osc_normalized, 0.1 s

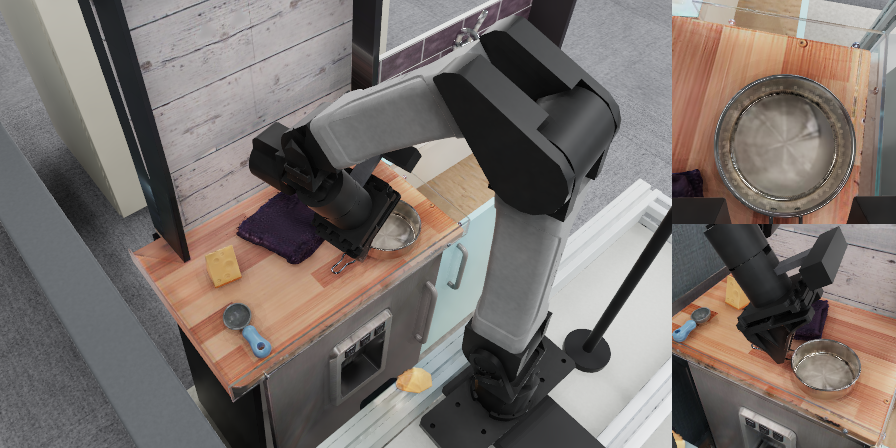R 260 7 28, 8 -52 -85, -98 -19 2, 18. Camera -122 342 706, 50 -39 -77, -62 -78 0

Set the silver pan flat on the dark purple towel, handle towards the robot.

[0.016, 0.003, 0.052, 0.005, -0.018, 0.000, 1.00]
